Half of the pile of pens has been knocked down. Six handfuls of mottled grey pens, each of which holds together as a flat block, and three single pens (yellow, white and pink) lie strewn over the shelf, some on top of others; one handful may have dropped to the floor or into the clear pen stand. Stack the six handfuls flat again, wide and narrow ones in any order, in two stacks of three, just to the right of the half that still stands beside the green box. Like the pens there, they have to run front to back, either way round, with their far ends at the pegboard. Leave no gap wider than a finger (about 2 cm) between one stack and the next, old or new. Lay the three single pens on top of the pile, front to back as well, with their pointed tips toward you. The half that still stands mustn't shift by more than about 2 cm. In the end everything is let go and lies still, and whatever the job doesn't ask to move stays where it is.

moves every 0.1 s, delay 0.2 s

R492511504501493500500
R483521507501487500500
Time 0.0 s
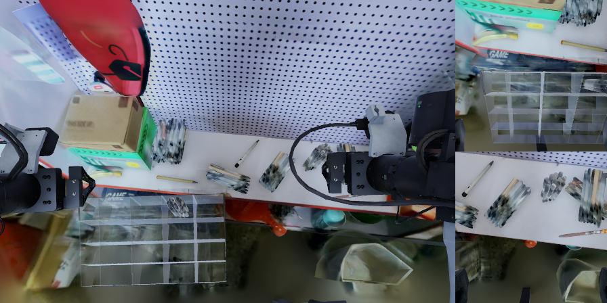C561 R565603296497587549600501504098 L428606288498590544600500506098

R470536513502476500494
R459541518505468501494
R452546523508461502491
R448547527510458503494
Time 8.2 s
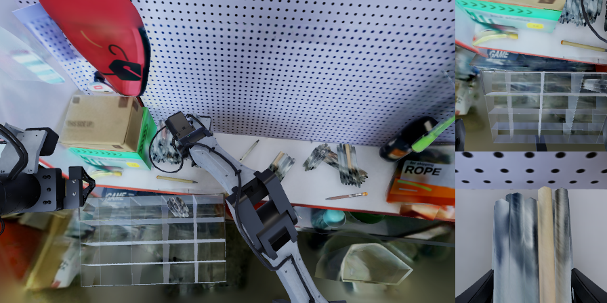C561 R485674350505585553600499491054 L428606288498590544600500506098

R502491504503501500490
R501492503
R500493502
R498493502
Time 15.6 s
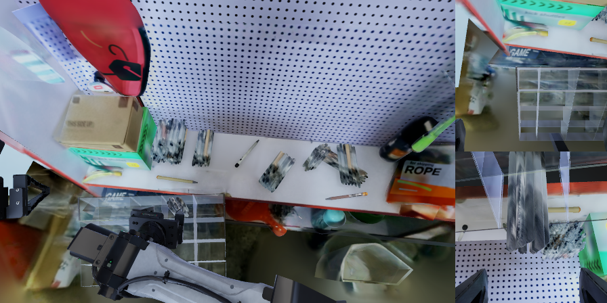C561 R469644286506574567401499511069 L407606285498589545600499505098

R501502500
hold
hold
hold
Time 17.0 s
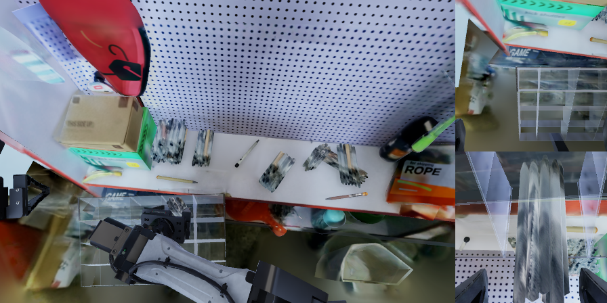C561 R471656291511574566401504511069 L407606285498589545600499505098

R494509510500499504500
R495505507500499503500
R496503504
R497503502
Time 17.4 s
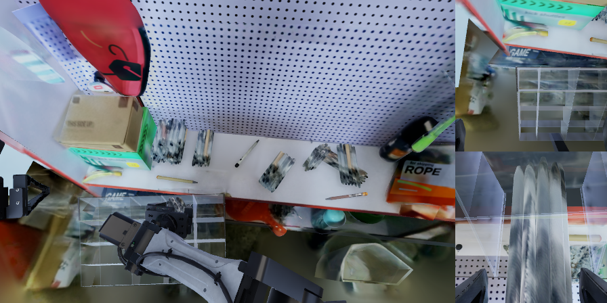C561 R471661294509574567401503511069 L407606285498589545600499505098

R499503502
R499503502
R500503502
R500502501
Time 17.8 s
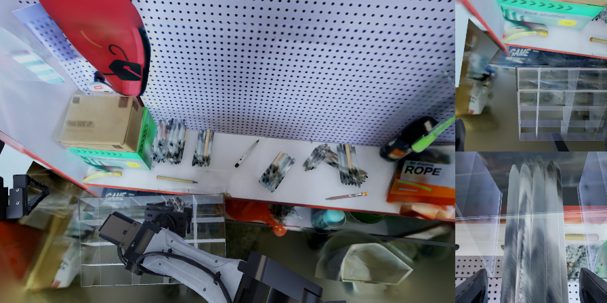C561 R470661294508573567401502510069 L407606285498589545600499505098

hold
hold
hold
hold
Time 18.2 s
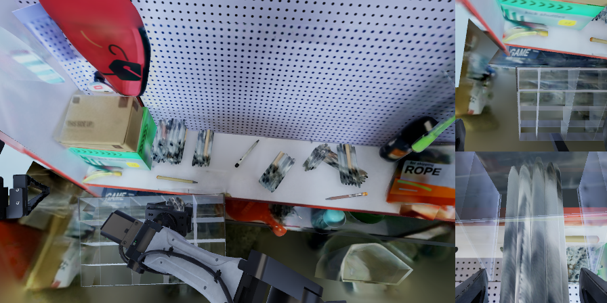C561 R470662295508574567401502510069 L407606285498589545600499505098

hold
R500500500500500500460
R500499500500500500460
R500499500500500500460
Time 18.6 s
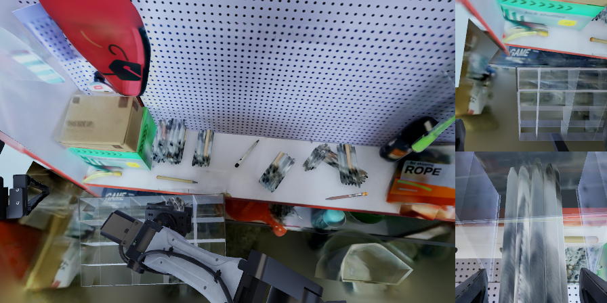C561 R470662295508574567400501510060 L407606285498589545600499505098

R500499500500500500461
R500499500500500500461
R500499500500500500461
R500486500
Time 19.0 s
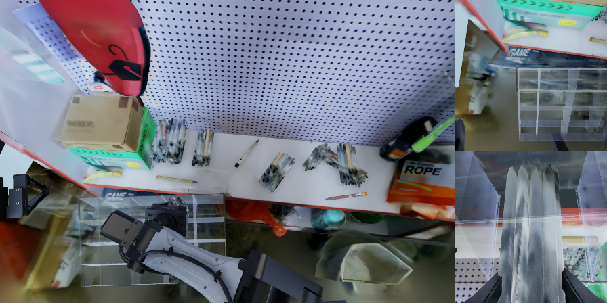C561 R470662295507574567400501510041 L407606285498589545600499505098

R500472500
R499451499
R498431500
R498416500502501504490
R503410498502502504490
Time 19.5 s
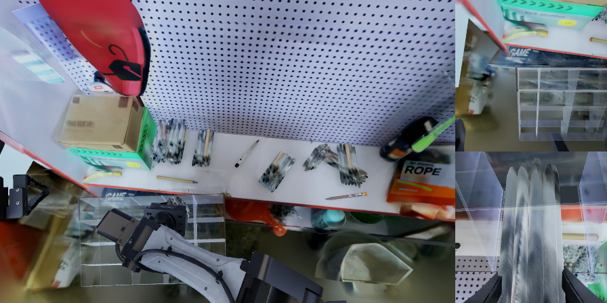C561 R470657295509575565401504510041 L407606285498589545600499505098

R509424500503513513490
R513442502503523521490
R517463505504532527490
R515474508505537531490
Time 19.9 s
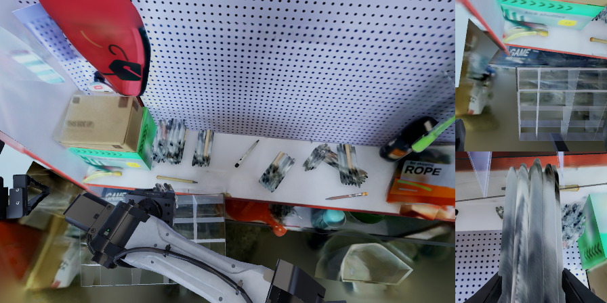C561 R467637296506575566401496514041 L407606285498589545600499505098

R511477511507539536490
R508477514508540539490
R507478517509541541490
R506479519510541542490
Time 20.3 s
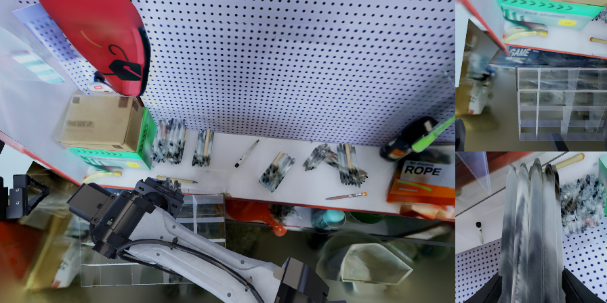C561 R472634298511576565414475544041 L407606285498589545600499505098

R505482520511541543490
R505484521511540543490
R505486523511540543490
R504485525512540544490
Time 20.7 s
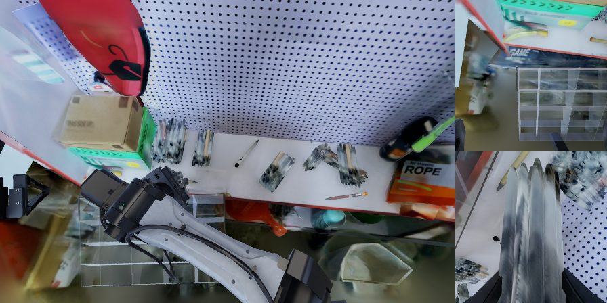C561 R475635304513575565448450569041 L407606285498589545600499505098

R504486526512540545490
R503489527512540545490
R502490528513540546490
R500489530514540546490
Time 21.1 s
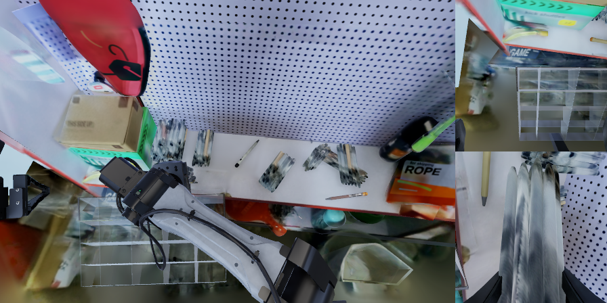C561 R479639311514575564494436576041 L407606285498589545600499505098

R499492530515540546490
R498494531515540546490
R498498532514540546490
R497501533514539546490
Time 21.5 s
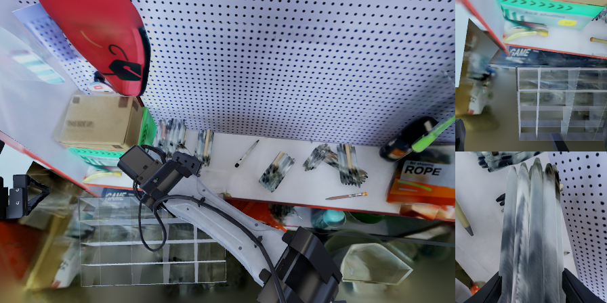C561 R482643318513574565543436564041 L407606285498589545600499505098

R496506533513539545490
R495512533513539544490
R494517533513538544490
R494519534513538544490
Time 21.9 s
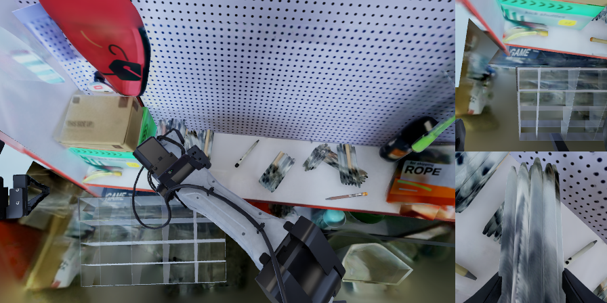C561 R484647326512573567582455535041 L407606285498589545600499505098

R494525537513531537490
R493530541512525531490
R492528536511516522490
R492522531509510516490
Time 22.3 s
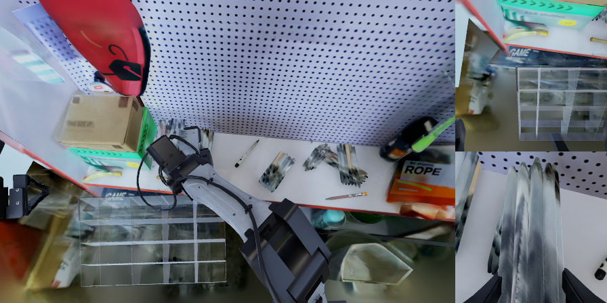C561 R486659334512572568598482502041 L407606285498589545600499505098

R490505522509506512490
R489491516509504510490
R491488512507503508490
R492488510507502507490
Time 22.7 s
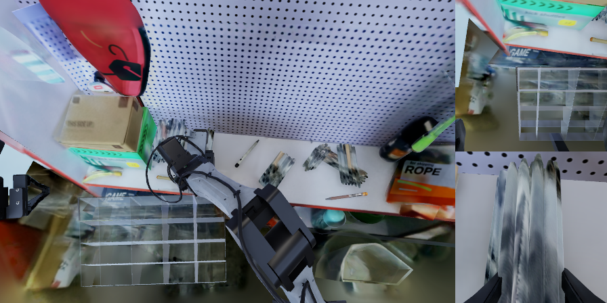C561 R486669340512571569599491492040 L407606285498589545600499505098

R493488509506502506490
R493488509506502506490
R495489508505502505490
R496491506504502504490
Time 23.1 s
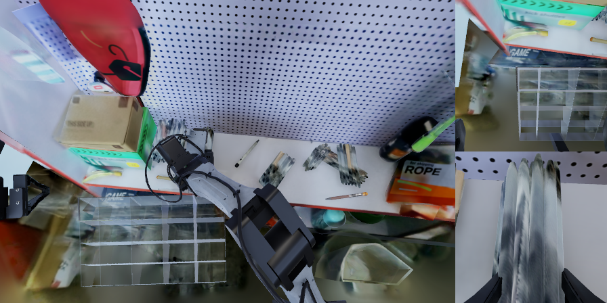C561 R485669341510570570599494492040 L407606285498589545600499505098

R498493504503501502490
R499494503
R500495502
R501496501
